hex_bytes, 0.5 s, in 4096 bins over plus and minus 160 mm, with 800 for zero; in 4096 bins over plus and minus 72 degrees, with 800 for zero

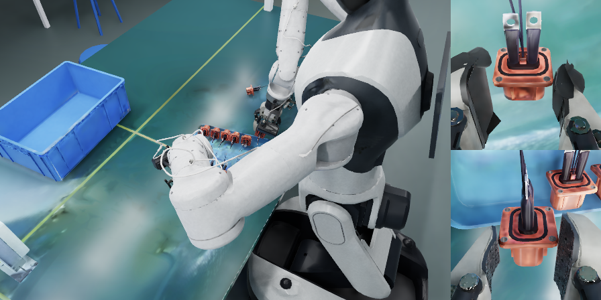R 135 891 889, -26 96 -8, -92 -22 32, 39. L -128 890 598, -16 97 16, 77 2 64, 38. Camera 980, 0 75 66, 100 0 0

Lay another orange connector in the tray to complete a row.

83C7EC8037F88067F4C9E800800800800800800CB6
